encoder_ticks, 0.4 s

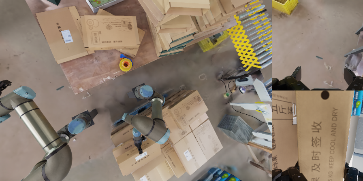R joints 212 -52 135 -220 -54 55, -528 -28 341, -82 19 -54, -55 2 83, 72. L joints 100 -104 109 -114 -84 -195, 433 569 630, 31 16 -94, 44 -90 -1, 86. Camera 79 -13 1509, -3 -22 -97, -43 -88 21
4455,1452,3582,-452,1437,2676,72,3185,864,3283,753,1091,-167,86

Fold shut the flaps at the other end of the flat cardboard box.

4348,1754,3570,-880,1584,2757,50,3185,864,3283,753,1091,-167,87
